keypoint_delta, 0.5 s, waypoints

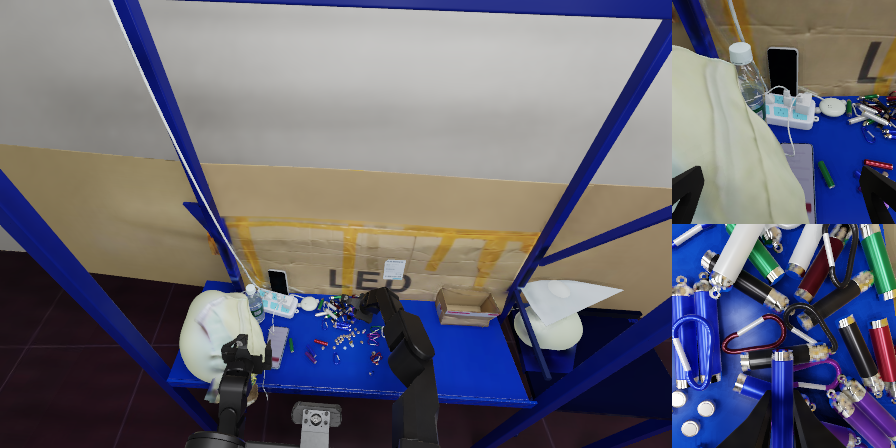R 105 1242 693, -34 92 19, 25 -10 96, 13. L -240 1028 474, 7 39 92, 100 0 -8, 99. Camera 1270, 1 72 69, 100 -2 0

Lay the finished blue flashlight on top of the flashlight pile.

R498497503502499512496501487
